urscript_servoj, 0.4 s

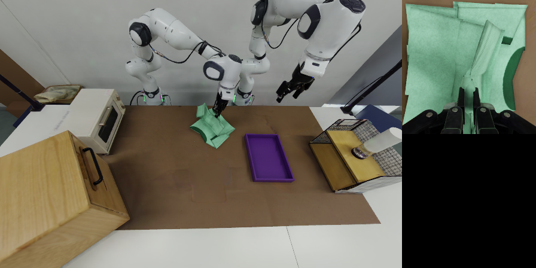R joints 32 20 25 -100 -19 113 20, 391 112 116, 14 -13 -98, 71 -68 19, 11. L joints 1 -7 -4 -98 -2 88 -18, 509 387 354, -2 -1 -100, 32 -95 0, 89. Camera 1017 -31 799, -58 4 -82, 2 100 4
servoj([0.5519, 0.3457, 0.4404, -1.7465, -0.3347, 1.9766, 0.3558]) # right
rq_move(222) # right
servoj([0.0213, -0.1143, -0.0766, -1.7019, -0.0347, 1.5445, -0.3122]) # left
rq_move(0) # left

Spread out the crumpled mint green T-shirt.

servoj([0.5194, 0.3792, 0.4239, -1.7946, -0.3434, 2.0614, 0.3104]) # right
rq_move(255) # right
